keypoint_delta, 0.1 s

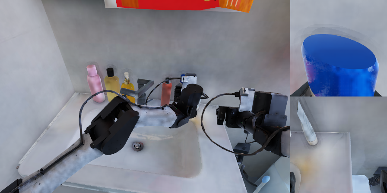R 329 418 414, 7 51 86, 100 0 -8, 98. L 185 415 589, 11 3 99, 99 -6 -11, 45. Camera 554, 0 63 77, 100 0 0

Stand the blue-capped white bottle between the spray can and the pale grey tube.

R500500500496500501504500500 L504522506483506501529501498
